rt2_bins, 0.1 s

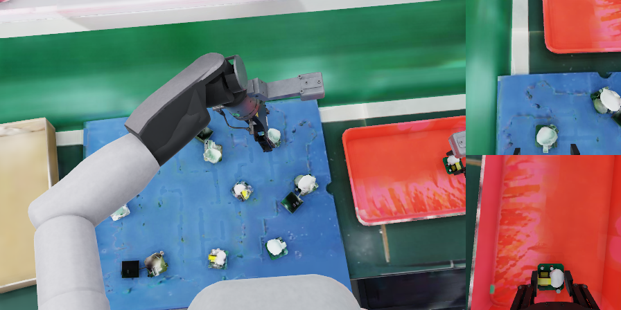R 360 -461 50, -3 34 -94, 100 10 0, 36. L 469 -66 75, 0 -35 -94, -100 1 0, 70. Camera 93 47 1085, 31 -3 -95, -10 -99 0

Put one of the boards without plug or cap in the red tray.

0 128 128 123 128 128 128 255 128 126 120 128 128 128 0
